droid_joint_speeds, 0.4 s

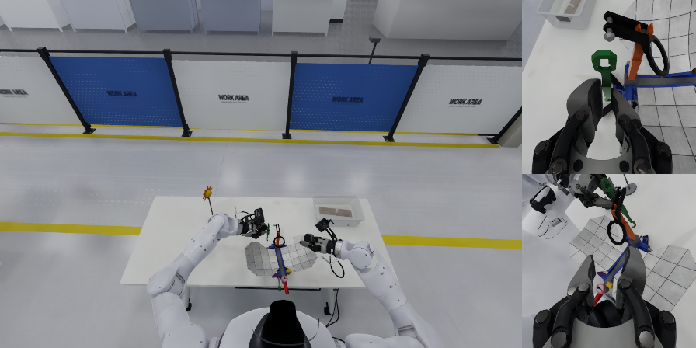R joints -56 -33 69 -112 6 -10 50, 447 -136 350, 40 84 -36, 71 -53 -46, 36. L joints 20 -55 -29 -75 33 -45 -27, 541 34 274, 23 -84 -50, -97 -21 -9, 10. Camera -101 44 1323, 70 2 -71, 3 -100 0

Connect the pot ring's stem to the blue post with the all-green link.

[0.00, 0.00, 0.00, 0.00, 0.00, 0.00, 0.00, 0.69, -0.02, -0.06, 0.02, 0.03, 0.04, 0.00, 0.01, 1.00]
